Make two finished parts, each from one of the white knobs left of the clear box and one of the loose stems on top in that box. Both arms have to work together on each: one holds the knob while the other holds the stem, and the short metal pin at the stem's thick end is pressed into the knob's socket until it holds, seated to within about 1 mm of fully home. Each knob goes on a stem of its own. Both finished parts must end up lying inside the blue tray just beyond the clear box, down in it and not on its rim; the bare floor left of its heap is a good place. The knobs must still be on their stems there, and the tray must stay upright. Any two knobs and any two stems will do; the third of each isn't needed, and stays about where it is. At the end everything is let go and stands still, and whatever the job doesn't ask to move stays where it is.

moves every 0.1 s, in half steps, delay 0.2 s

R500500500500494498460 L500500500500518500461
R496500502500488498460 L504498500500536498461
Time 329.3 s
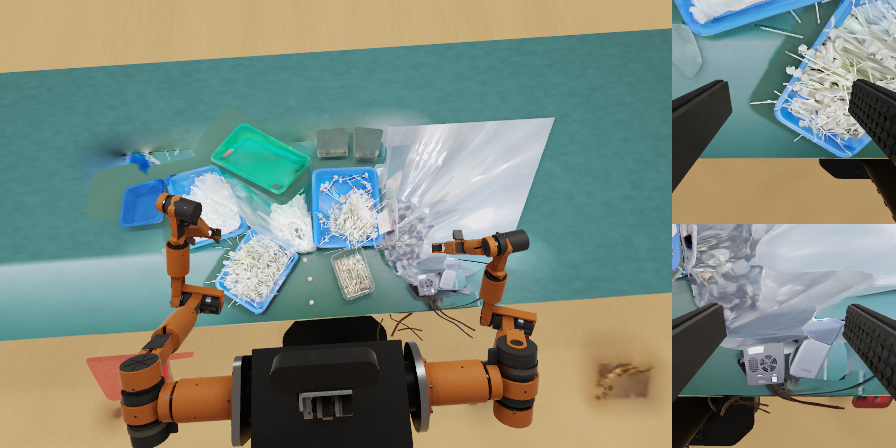C571 R584809333496597525600503504072e609791274 L385808338499600497600501506072e382780288

R496500502500486498460 L504498500500538498470
R496500502500486498473 L502496500500540498489
R498498502500486498492 L502498500500540496500
R498498500500486498500e522492501 L504498500500540496500
R496500502500486498500e522492499 L504496500500540498500
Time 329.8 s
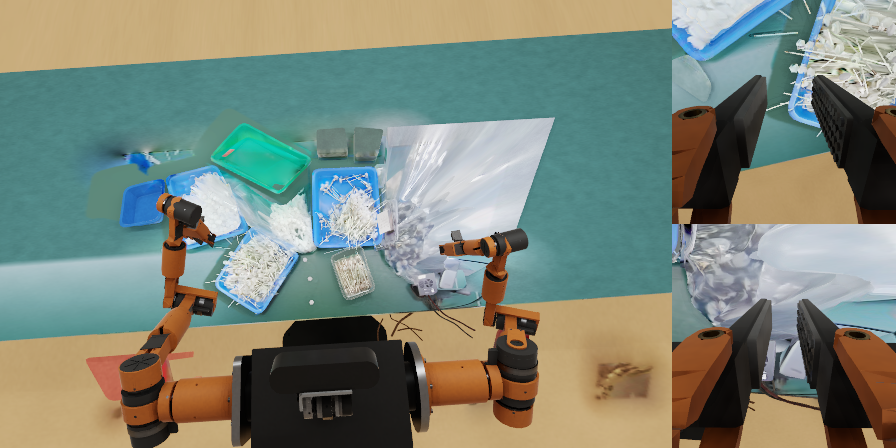C571 R584809332497597525599499517016e612791275 L384808338499600497596500471032e377779287

R496500502500484498500 L502496500500538498500
R496498502500492500500 L502498500500522498500
hold
L504496500
L504496500
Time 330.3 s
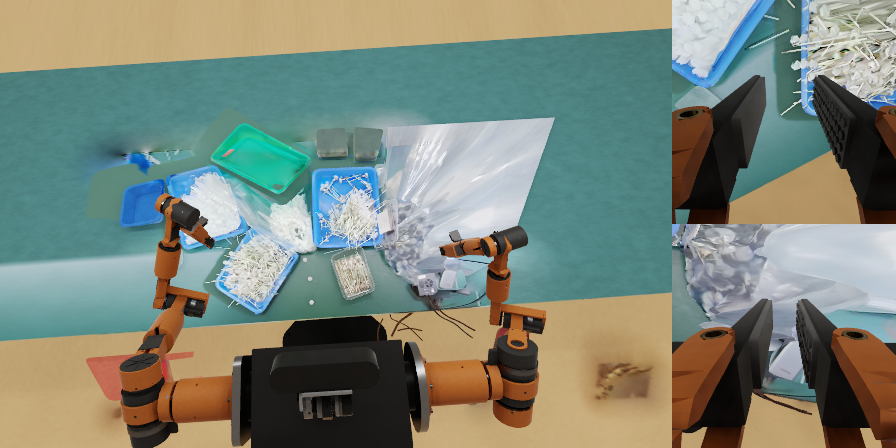C571 R584809332497597525596496527016e614790275 L384809338499600497586499449032e372778287

L504498500
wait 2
R480510503498500504500e488506499
R429536508489504509500e450514507
R367566508481506511500e403522516
R310584501475504511500e363524520
R273588485472500504500e337514517
R262580466476496497500e325502510
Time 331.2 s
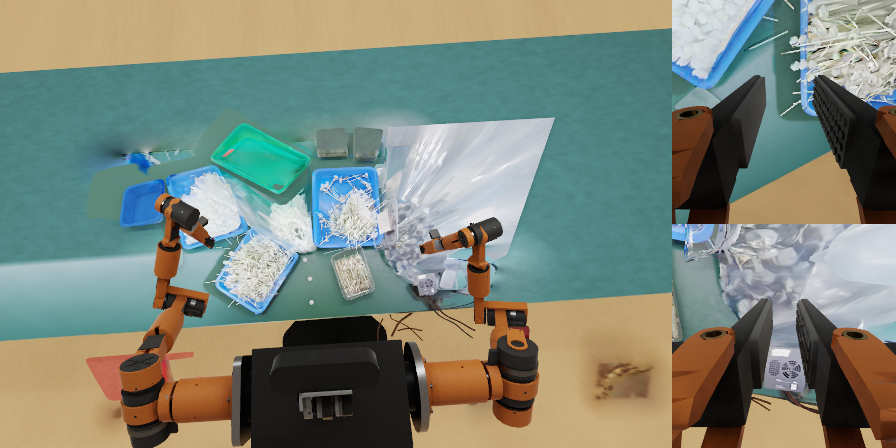C571 R558822333490599512597507522016e596792277 L385808338499600497585499448032e371778287

R272566451484494491500e332490498
R305546447493492486500e352480489
R352526453499490486500e384478489
R412512469502492492500e432484490
R467502488e476494495
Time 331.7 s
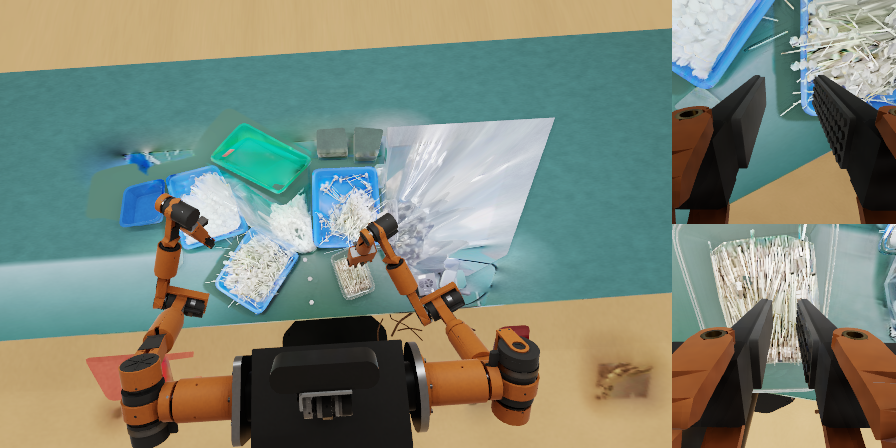C571 R505838322499600499597501526016e560792278 L385808338499600497585499448032e371778287

R494498498
hold
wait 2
R498524504e502502496
R496568508e509510484
R496576506e509512482
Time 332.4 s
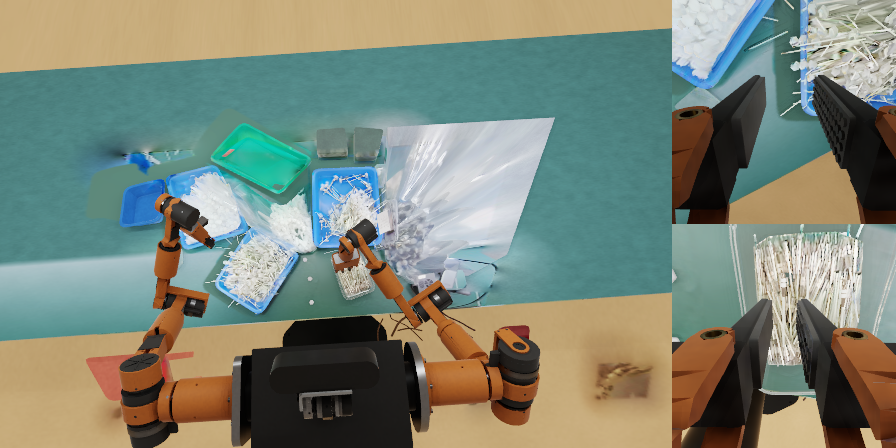C571 R500839322500600501596500527016e554790277 L385808338499600497585499448032e371778287

R500538500e505506490
R500506498
hold
hold
hold
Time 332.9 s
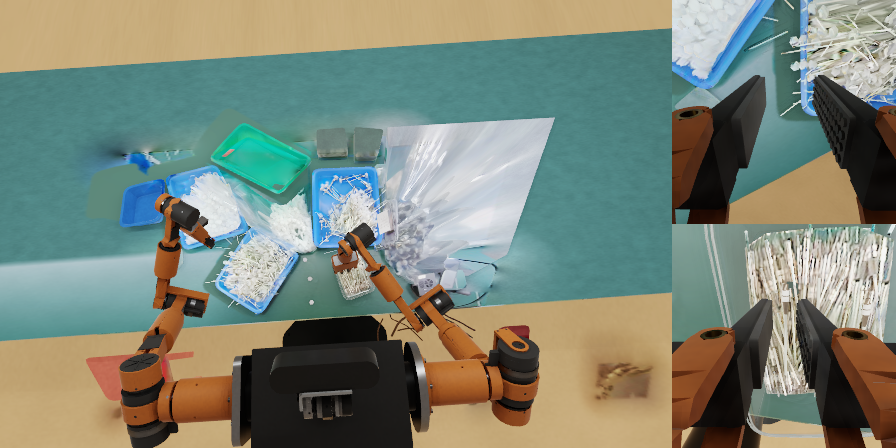C571 R500850322500600500596500527016e555792274 L385808338499600497585499448032e374779286

L516512499498500502500e510506499
L558548493496498502500e539522490
L613588483494498504500e571542478
L664612465492500506500e600552466
L699618449496500504500e621552455
L720606437500502500500e630548441
L726582431506504496500e630536439
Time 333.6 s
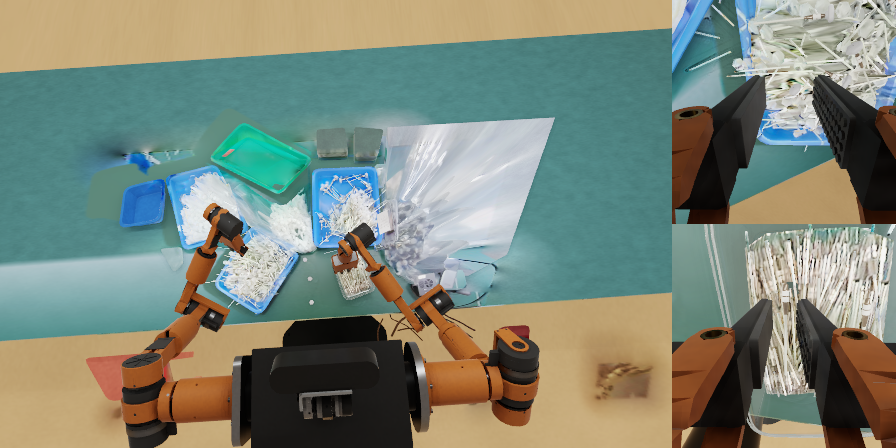C571 R500849322500600500596500527016e555792274 L418831332496600493586500450032e391787280

L704552436510504495500e614522442
L662528443508504494500e591512453
L602508466506502496500e556504471
L537502486e519502489
L506500498
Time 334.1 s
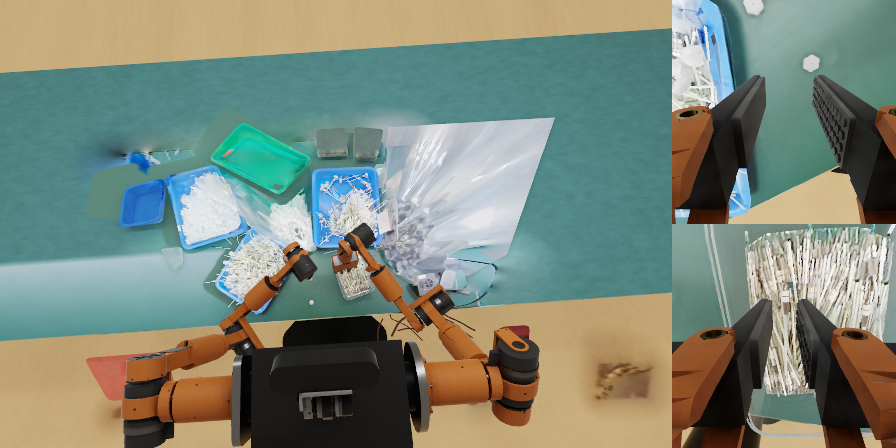C571 R500849322500600500596500527016e555792274 L466843317500600500585500447032e417794268

hold
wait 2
L504530500e497506490
L508586500e492514473
L506596498e492514469
L502548498e495508484
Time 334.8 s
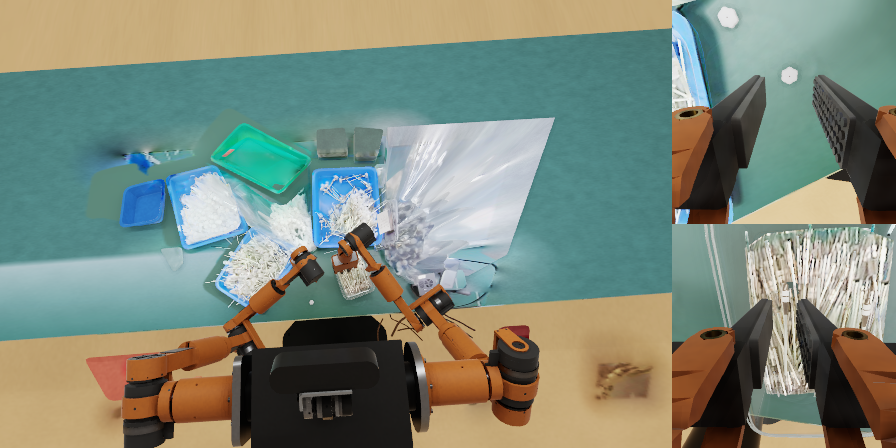C571 R500849322500600500596500527016e555792274 L468852318500600500585500448032e419794265

L500510498
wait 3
R500502500
R502504498 L500502500
R502504498 L500504498
R500502498 L502504498e481498515
R500502498e511498515 L502504500e477498519
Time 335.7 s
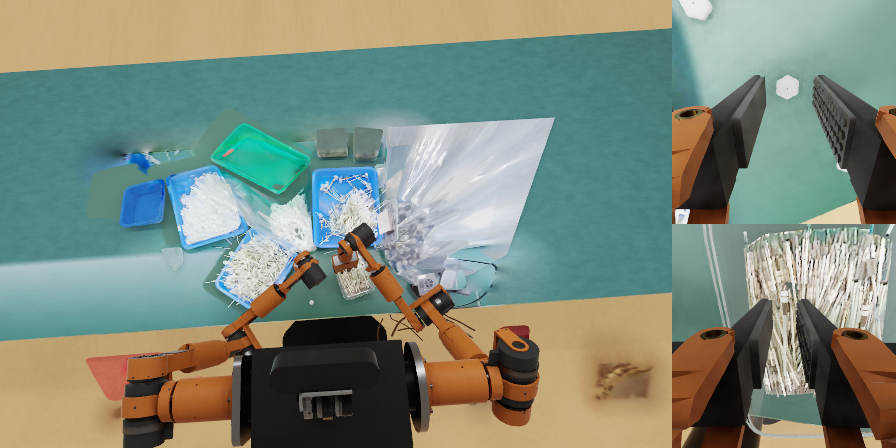C571 R500850322500600501596500527016e555792275 L467858317499600500585501448032e417796263

R500504500e515498517 L498504502
R500504502 L498506500
L500504500
R500502500 L500504500
R500504500 L500504500
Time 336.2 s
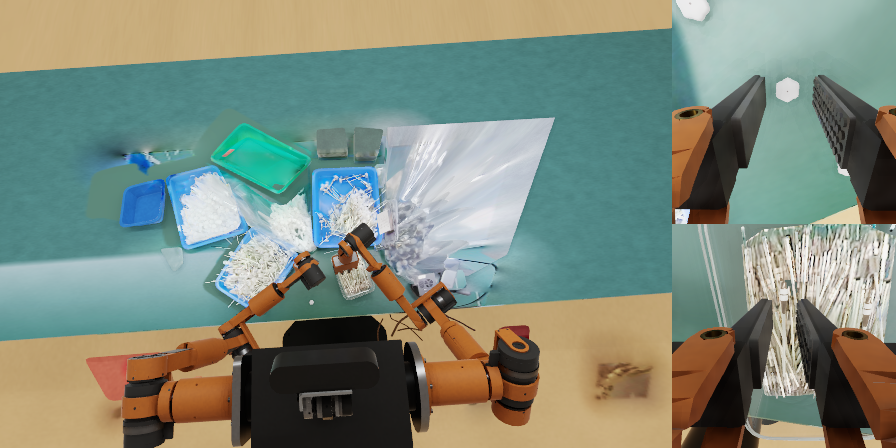C571 R501850322500600500596499527016e557792276 L467860317499600500585501448032e415795265

R500504500 L500504500
Re511498513 Le489498509
R500504500e511498515 L500504500e487498509
R500504500 L500504500
R500504500 L500506500
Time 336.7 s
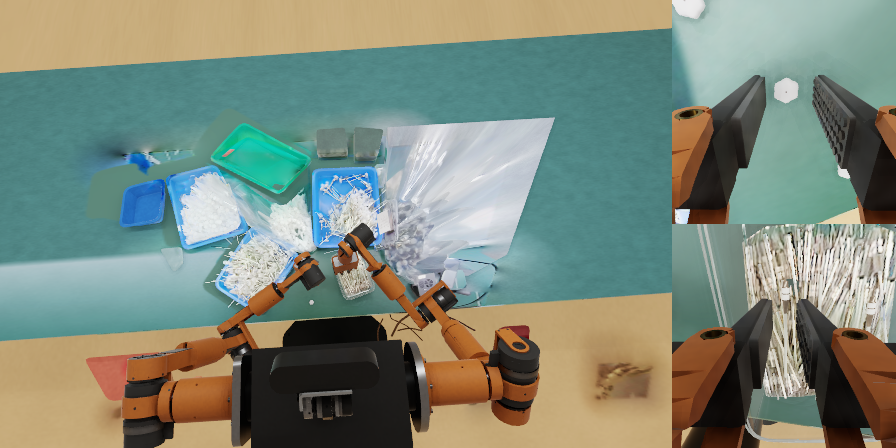C571 R501851322500600501596500527016e558792277 L467861317499600500585501448032e414795265

hold
L500502500
R500504500 L500504500
R500504500e509498511 L500506500
Re509496515
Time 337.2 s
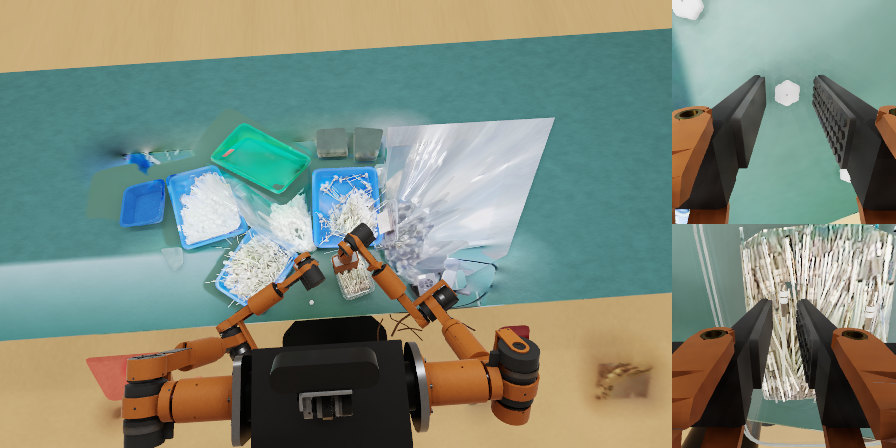C571 R501852322500600501596499527016e559792278 L467862317499600500585501448032e413795266

R500502502 L500502500
R500504500 L500504500
R500504500 L500506500
R500500500 L500500500
R500500500 L500500500
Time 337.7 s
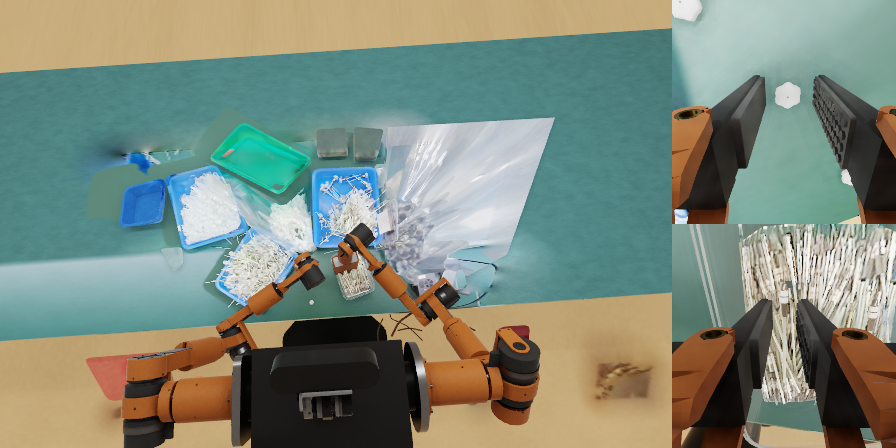C571 R500853322500600500596500527016e560792279 L467862317499600500585501447033e413795266

L500500500
L500498500
L500498498
hold
R500500500500500500494 L500498500500500500494
R500500500500500500494 L498498500500500500494
R500500500500500500492 L500500498500500500488
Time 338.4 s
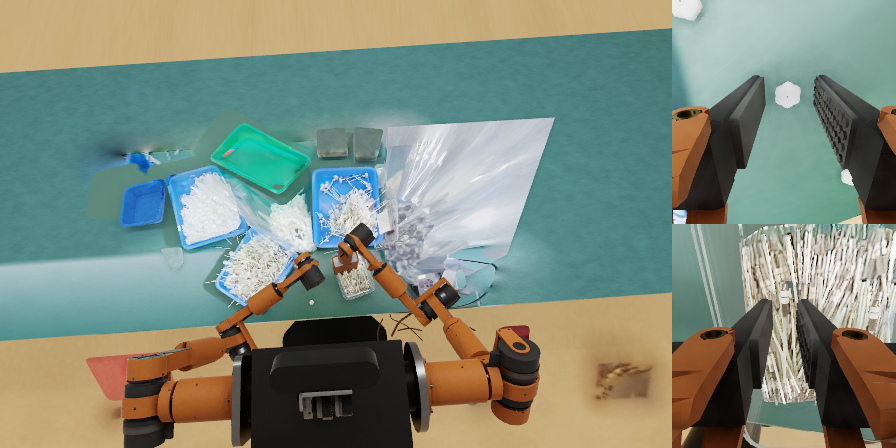C571 R500852322500600500596500527015e560792279 L467862317499600500585501447032e413795266

R500500500500500500494 L500500498500500500488
R500500500500500500495 L500500500500500500488
L500500500500500500490
L500500500500500500492
L500500500500500500493
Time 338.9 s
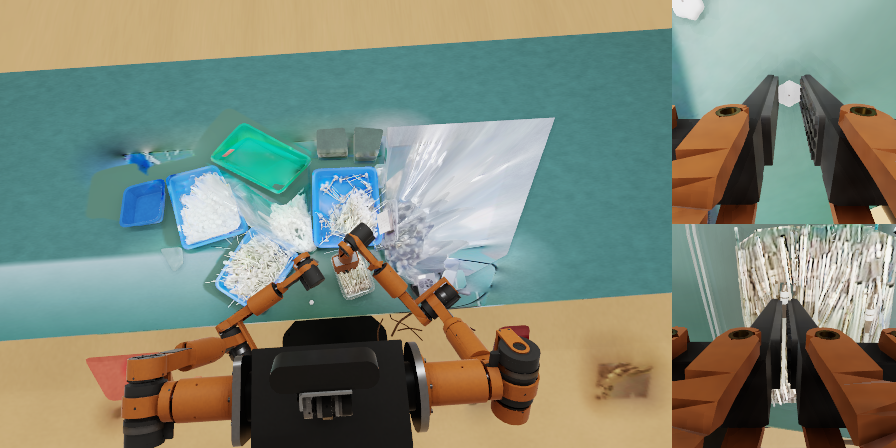C571 R501852322500600501596499527002e560792279 L467862317500600501585501448013e413795266

R500500500500500500504 L500498500500500500495
R500474500 L500454500500500500504
R500446500 L500410500
R496456504508488506500 L506426506494498492500
R490472507515474515500 L511454513491494481500
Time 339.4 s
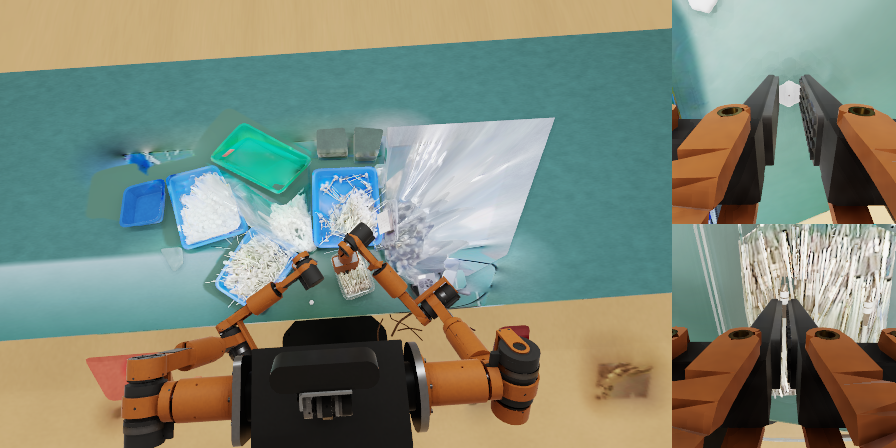C571 R501847322501600501596499527002e562792279 L466853317499600500585501448013e413795267

R490478505517472517500 L515460515491492477500
R490476505519472517500 L513462513489494477500e472490528
R492478506517472517500 L513462513489494477500e464488534
R492478506517472517500 L511462513491494477500
R492478506519472517500 L511462515491492479500
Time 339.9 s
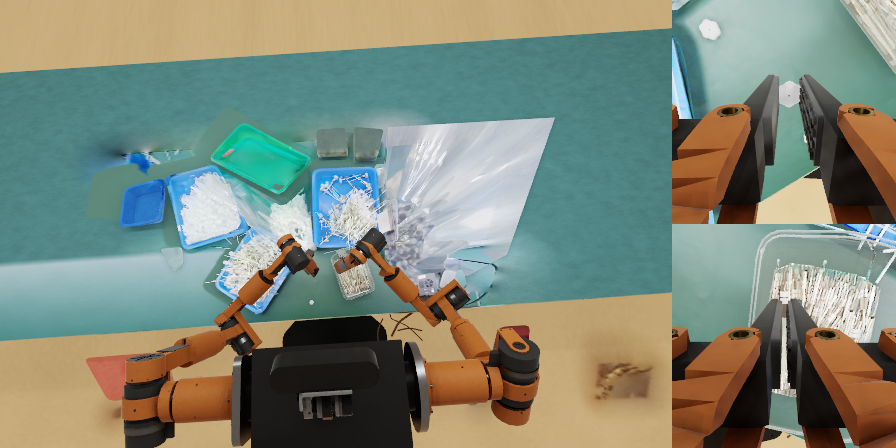C571 R497839324483597514585507552002e570794278 L471841320519598491586479454013e412792272

R490478505517472517500 L513462513489492479500
R492478506517472517500 L513460513489494477500e471488524
R492478506517474517500 L511460513489494477500e460488526
R492478506517474517500 L511460513489494477500
R492478506517472517500 L511462515491492477500
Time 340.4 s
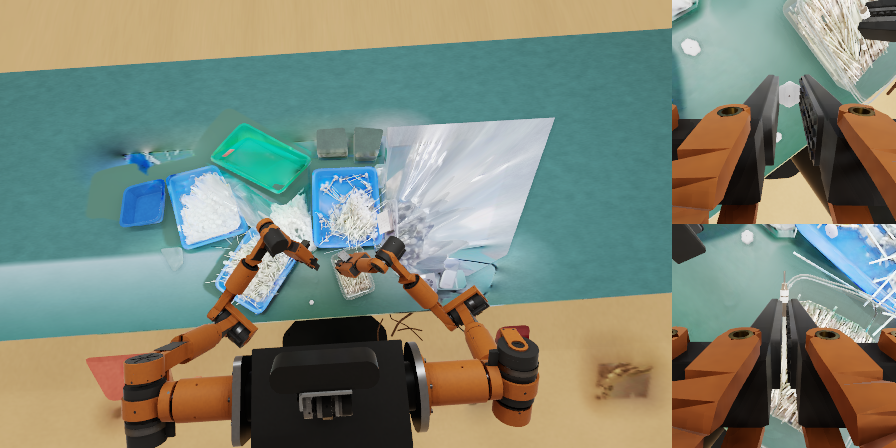C571 R494833325462590523566509574002e585796275 L474831323540590484582457463013e407790277

R492478506517472517500 L513462515491492479500
R492478506517472517500 L513460513489494479500e473490516
R492478506517472517500 L513460513489494477500e467490516
R492478506517474517500 L511460515491492477500
R494482504513480513500 L509470513493494484500
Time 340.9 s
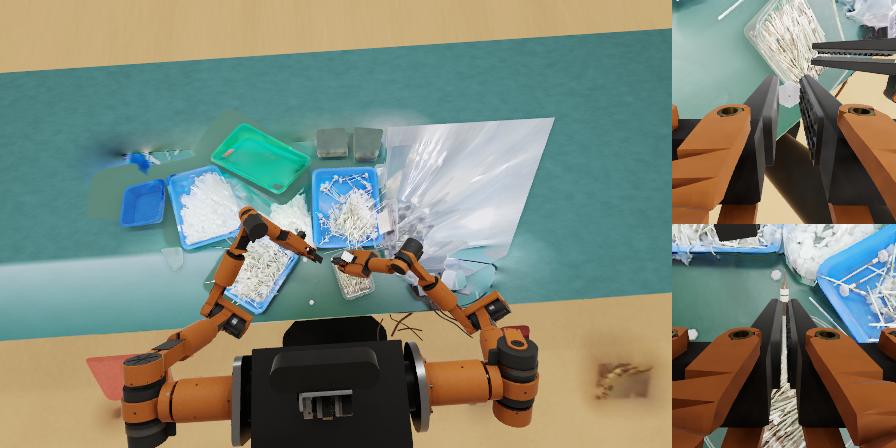C571 R490827327441577523541504591002e598796272 L477820327559578479574438473013e403788280

R496488504510486509500 L508478506495496488500
R498494502504492504500 L504490502496498494500e480498505
L504500500e476496507
L502502498
L502504500
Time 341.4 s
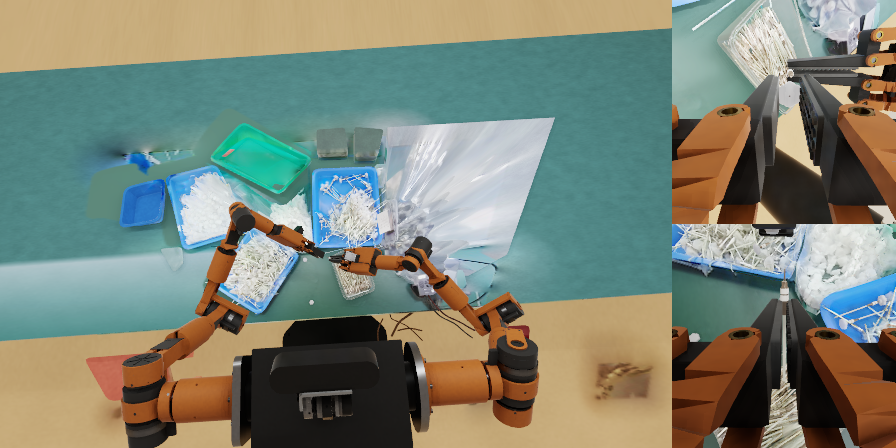C571 R489824327433571521530500595002e605795271 L479816329567571478568430479013e400787281

L504504500
L502502498
Le484498503
Le482498503
hold
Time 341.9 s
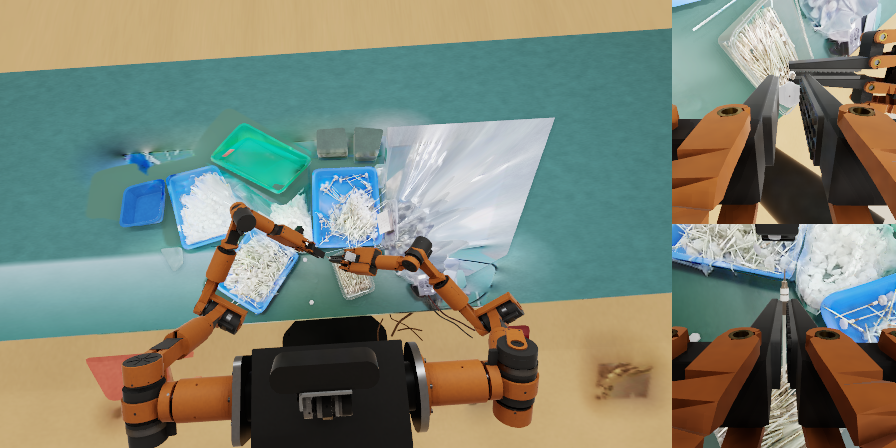C571 R489824327433571521530500595002e605795271 L480816329567571478568430479013e398787282

hold
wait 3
L504500500
L506502502
L504502502
L504500502
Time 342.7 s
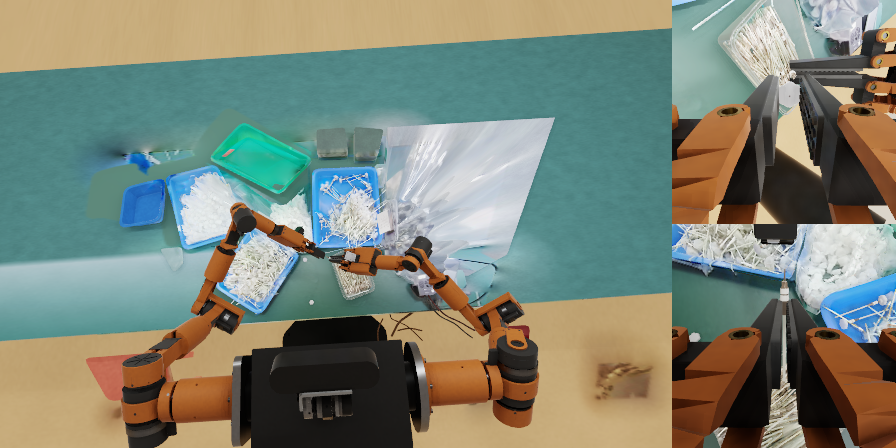C571 R489824327433571521530500595002e605795271 L480816329567571478568430479013e397787282

L504500502
L504502500e488496503
L504502500e486496505
L504500502
L504500502
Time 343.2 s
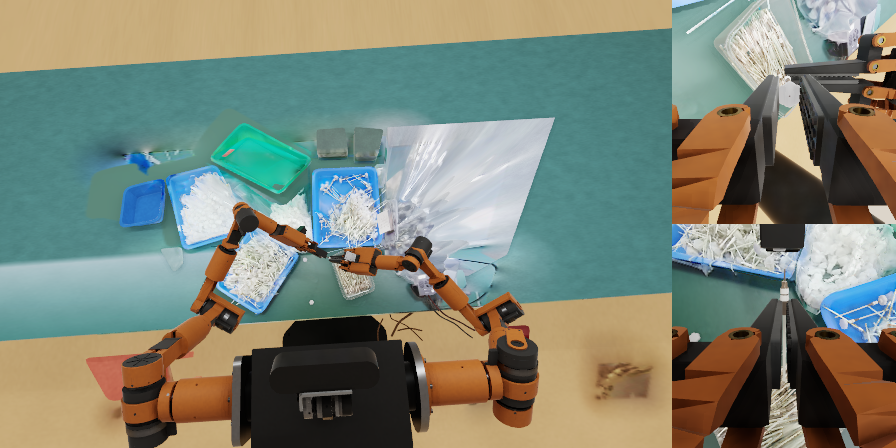C571 R489824327433571521530500595002e605795271 L482817329567571478568430479013e396786283

L504502500
L504502500
L504502502
hold
Le490498503
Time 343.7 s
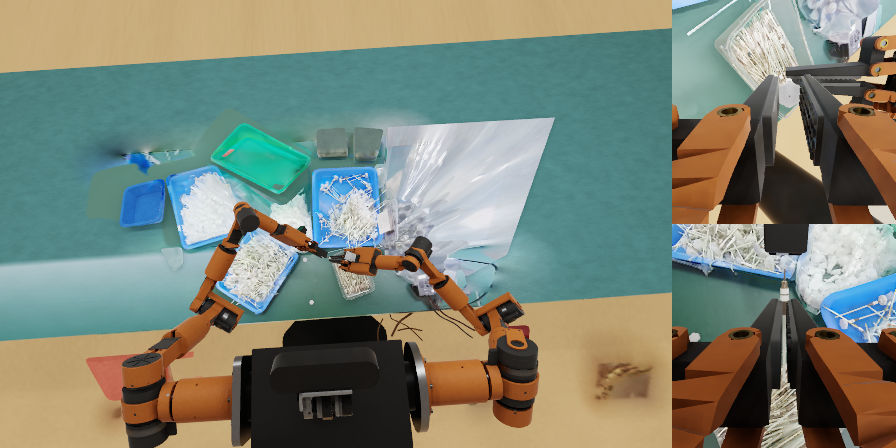C571 R489824327433571521530500595002e605795271 L482817330567571478568430480013e396786283

Le490498501
hold
hold
hold
hold
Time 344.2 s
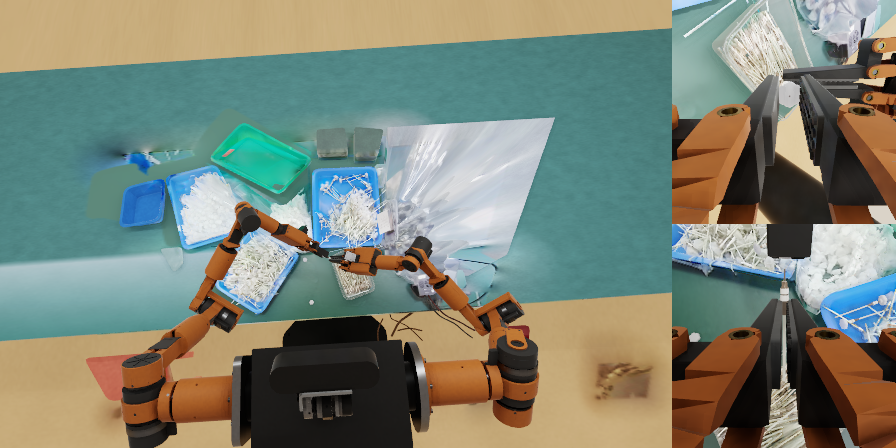C571 R489824327433571521530500595002e605795271 L483817330567571478568430479013e396785284

L500502500
L502504500
L502504498
hold
L502502500
L504504500
L504504498
L502502498e490500501
L502504498e488498501
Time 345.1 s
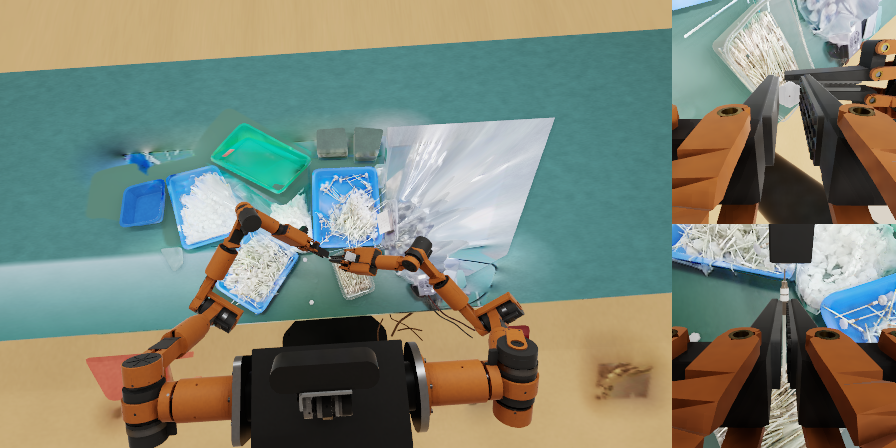C571 R489824327433571521530500595002e605795271 L483818330567571478568430480013e395786284

L502504498
L502504500
L502502498
L502502498
L504504500
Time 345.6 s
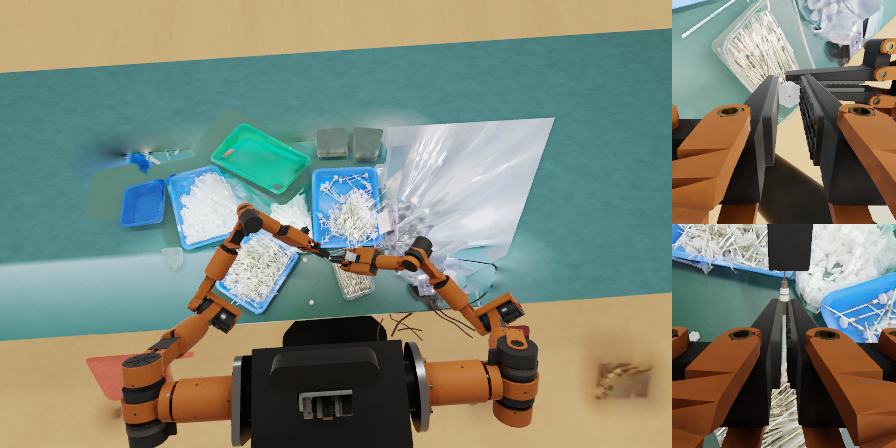C571 R490824327433571521530500595002e605795271 L484819329567571478568430479013e395786284

L504504500
hold
L502504498
L504504498
L504504498
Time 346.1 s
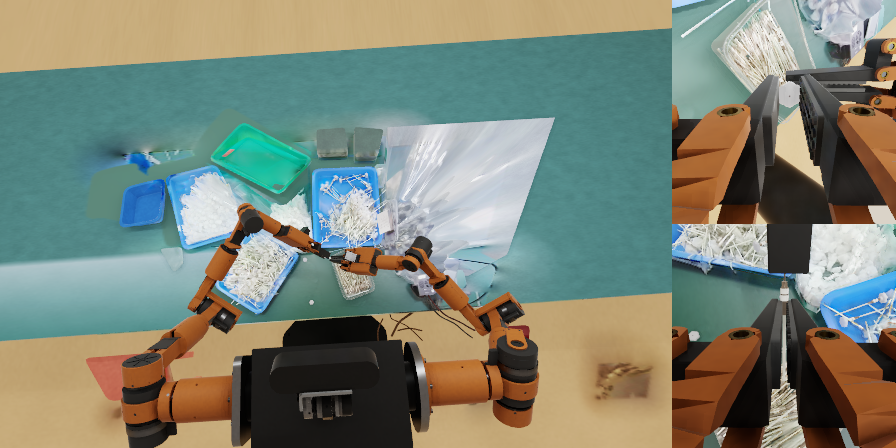C571 R490824327433572521530500595002e605795271 L484819329567571478568430479013e395786284

hold
L502502500e490498501
L502504500e490498501
L502504498
L502502498
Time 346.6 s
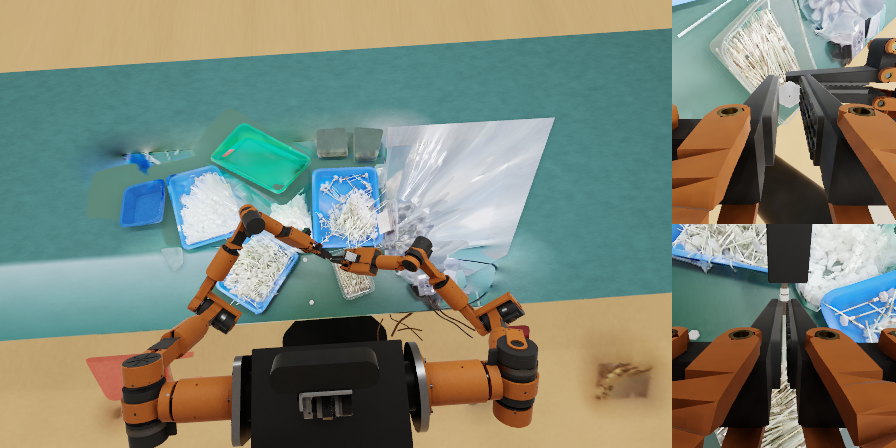C571 R490825327434572521530500595002e605795271 L485820329567571478568430479013e394786283

L504502500
L504504500
L504504498
L500500500
L500500500
hold
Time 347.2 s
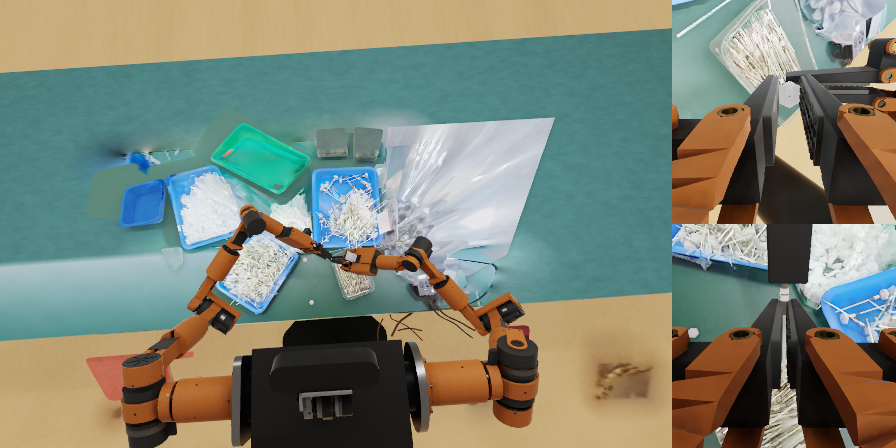C571 R490825327434572521530500595002e605795271 L486821329567571478568430479013e394786283

hold
L500500500500500500520
L500500500500500500520
L502500500500500500516
L500500500500500500505
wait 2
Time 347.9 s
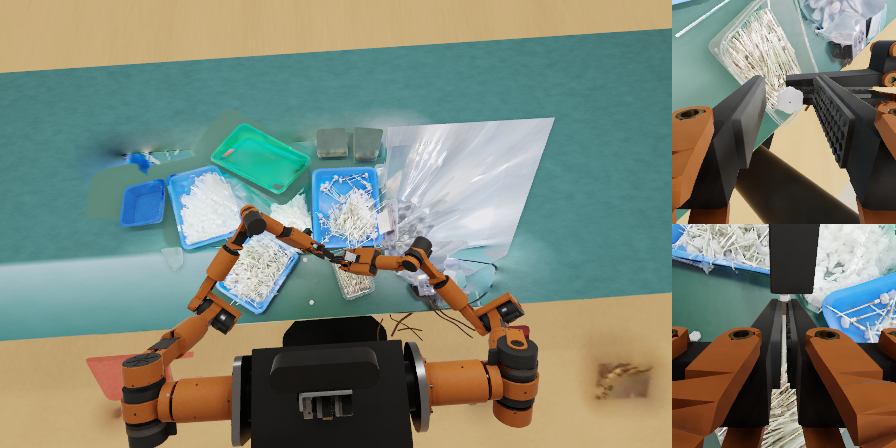C571 R489824327433571521530500595002e605795271 L486821329567571478568430479032e394785284

hold
L480476507
L459454514
L473470510
L494492502
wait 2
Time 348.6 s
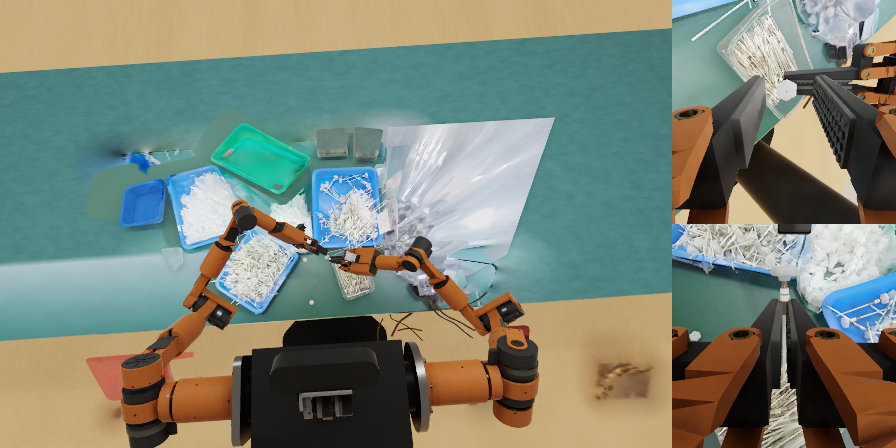C571 R489824327433571521530500595002e605795271 L481815331567571479568430479032e391784286

hold
R499500512500504500500e496500502
R501500546498512500500e485500509
R505500588496522500500e469498522
R509498623494534500500e454494533
R514500645490542501500e442490541
R517502655486546503500e431486548
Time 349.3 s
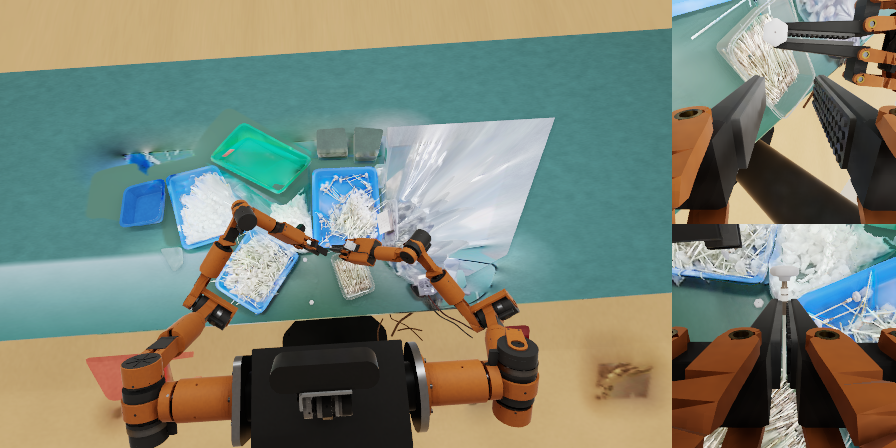C571 R491825344438572529545503589002e598794276 L481815331567571479568430479032e391784286

R521506655482550503500e423478552
R520512643480550503500e415472553
R511520621476548503500e411466553
R501526594472546502500e409458551
R492532566470540502500e411454545
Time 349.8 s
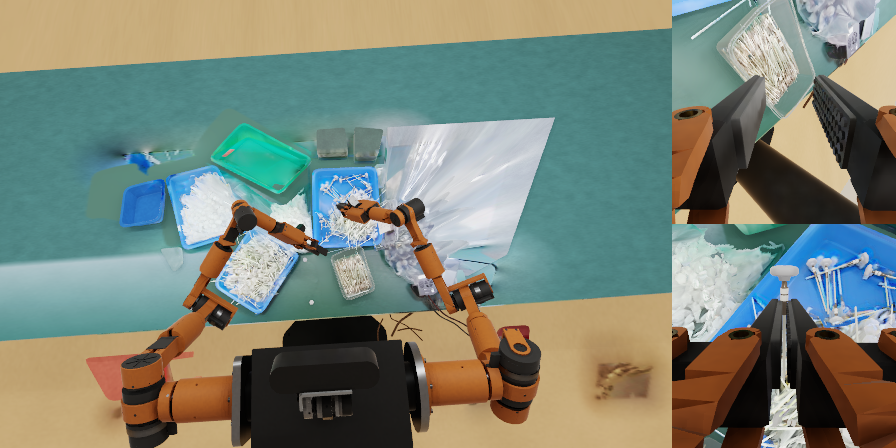C571 R496828384453578542581518556002e578788289 L481815331567571479568430479032e391784286

R476540535468534502500e414452537
R467540510468530500500e422450532
R462536492472522496500e430452526
R459532478476516497500e441458519
R462526472480512497500e451464513
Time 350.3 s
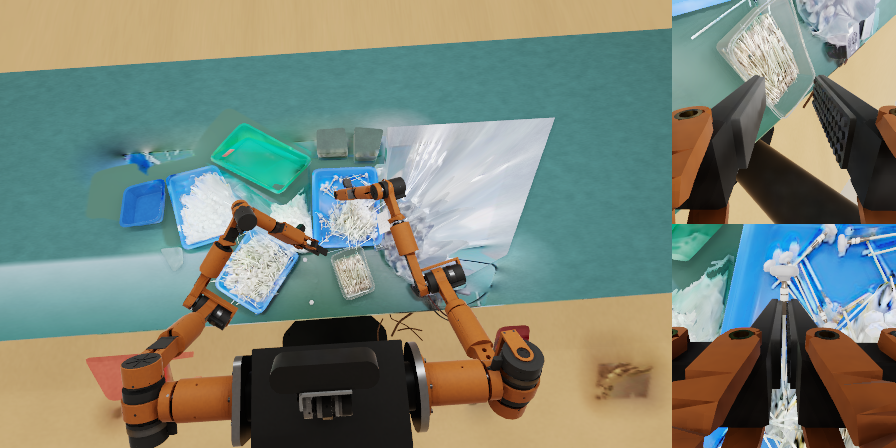C571 R491839392465589531593529521002e557777298 L481815331567571479568430479032e391784286

R471518474484508497500e463472508
R483512483490504497500e480484505
R492502496e494494502
hold
hold
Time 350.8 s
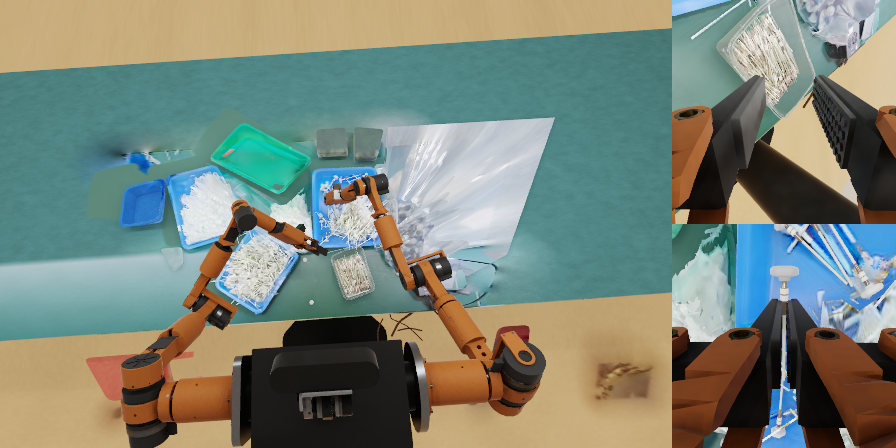C571 R485843387469593522595529510002e548770301 L481815331567571479568430479032e391784286

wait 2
R502522502e498502496
R504562502e490502491
R502568498e489502489
R500538494e494502494
R498508498
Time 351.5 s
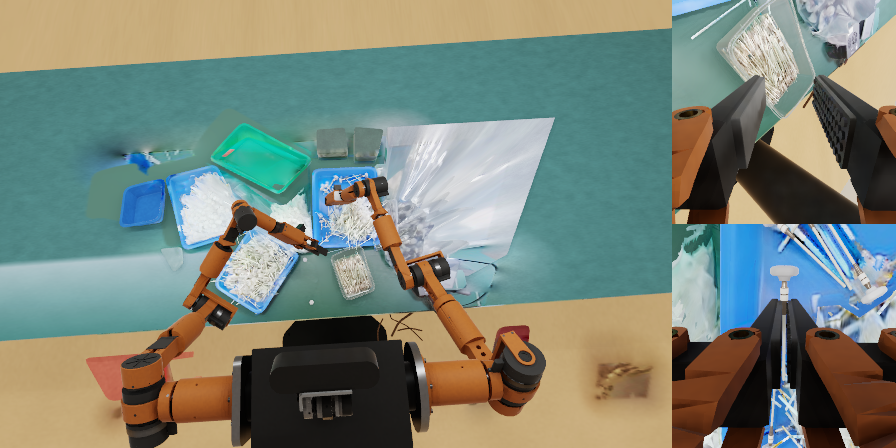C571 R485852387470593522595529510002e547769301 L481815331567571479568430479032e391784286

hold
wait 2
R500500500500500500514
R500500500500500500509
R500500500500500500506
hold
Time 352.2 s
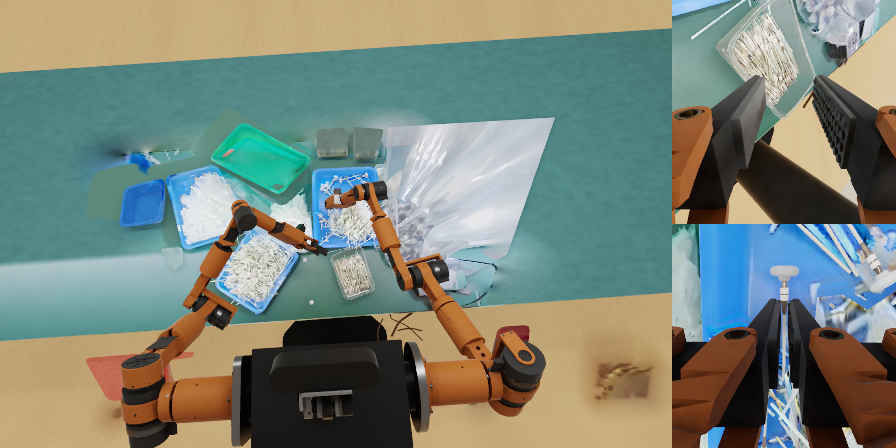C571 R485854387469593522595529510011e546770300 L481815331567571479568430479032e391784286

hold
hold
R502470496
R506442494
R506420496500500500505
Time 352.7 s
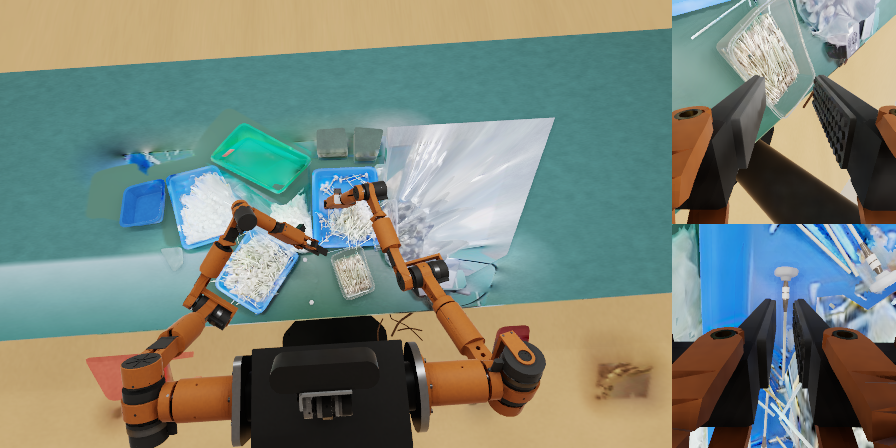C571 R485851387469593522595529510011e546770300 L481815331567571479568430479032e391784286

R504400498500500500505
R502442498512462493500
R500488498525424483500e529506516
R500502498527420480500e533506516
R504502500529420480500
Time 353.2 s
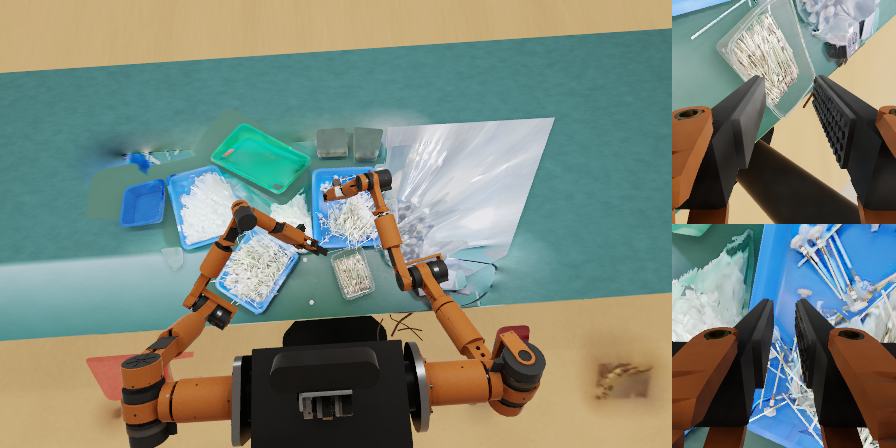C571 R486835386468592522589521540014e547770301 L481815331567571479568430479032e391784286

R502498502529418482500
R502500502527418480500
R502500502527420480500
R500500500527420482500
R500500500527418482500
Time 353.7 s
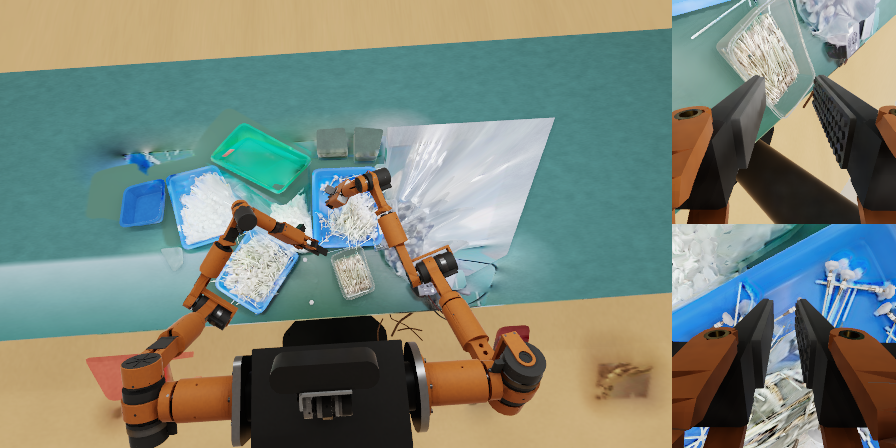C571 R486835386469593522539491592014e553771304 L481815331567571479568430479032e391784286

R502500502529420482500
R502498502529420480500
R502500500527418480500
R502500500527418480500
R502500500527420480500
